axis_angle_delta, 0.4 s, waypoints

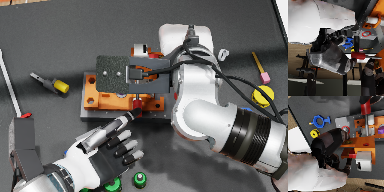R 403 -40 142, 3 15 -99, 99 -16 0, 34, tips 11 80 184, 0 129 183, -11 82 116, -28 85 117, -46 87 119. L 328 12 154, 53 -82 22, -29 7 96, 15, tips 6 -87 182, -4 -119 178, -16 -83 118, -33 -83 117, -51 -87 118. Camera 94 36 769, 39 -5 -92, -14 -99 0

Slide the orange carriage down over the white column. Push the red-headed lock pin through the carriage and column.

right position: 0.0 0.1 -1.3; rotation: -0.27 -0.52 0.81 0.3; gripper: 0.0; thumb: 0.0 0.0 0.0; index: 0.0 0.0 0.0
left position: 0.0 0.0 0.0; rotation: 0.31 -0.03 -0.95 0.1; gripper: 0.0; thumb: 0.0 0.1 0.0; index: 0.0 0.0 0.0
